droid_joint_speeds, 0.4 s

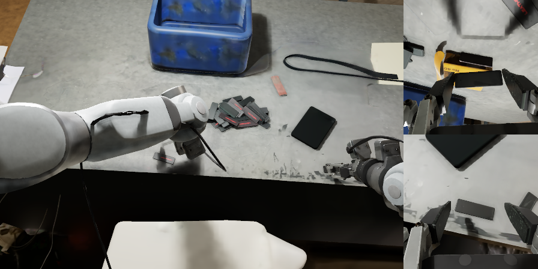R joints -13 15 -34 95 88 -40 17, 575 -426 43, 57 -2 -82, 12 -99 10, 73. L joints -46 -89 110 -69 -7 7 44, 693 43 69, 55 13 -83, -41 90 -13, 62. Camera 145 1 850, 55 -5 -83, -3 -100 4

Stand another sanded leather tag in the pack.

[-0.02, 0.04, -0.01, 0.04, 0.66, 0.28, 0.59, 0.26, 0.05, 0.06, -0.07, -0.11, 0.60, -0.22, 0.04, 0.49]
